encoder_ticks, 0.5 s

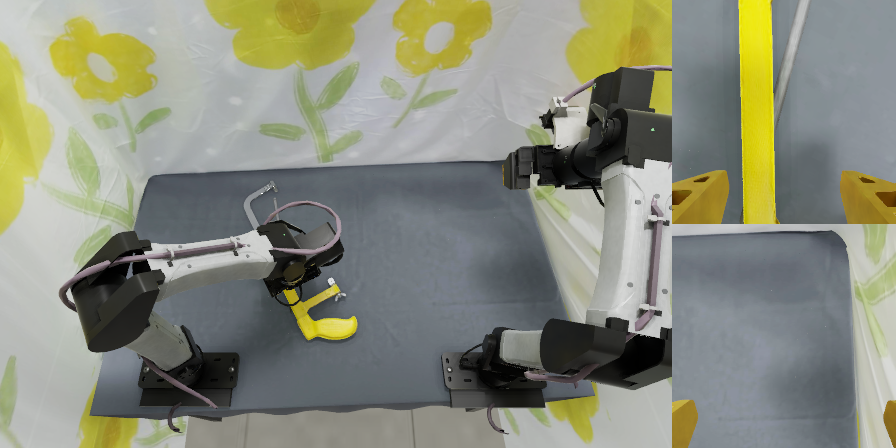R joints -13 76 97 -84 -5 -12, 270 -354 311, 46 0 -89, 1 -100 1, 94. L joints -58 91 55 -51 -19 -86, 193 107 65, 32 13 -94, 47 -88 4, 56. Camera -146 -14 872, 50 2 -87, 0 -100 -2
1905,2914,3150,1093,1989,1915,94,1387,3082,2677,1469,1828,1074,56

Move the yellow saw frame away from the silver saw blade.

1905,2914,3150,1093,1989,1915,94,1423,3117,2615,1544,1834,1117,56
